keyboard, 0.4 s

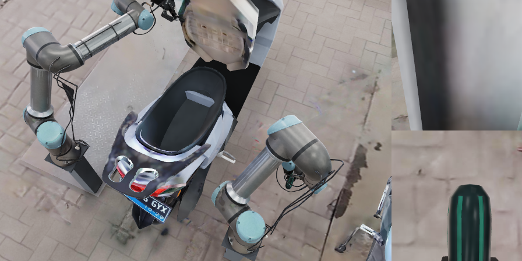R 514 1680 613, -8 98 -17, -90 0 43, 33. L -40 1059 1167, 84 49 -23, -41 29 -86, 72. Camera 2066, 0 88 47, 100 0 0

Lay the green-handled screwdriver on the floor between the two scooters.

R> f8 s9 x33 L> x40
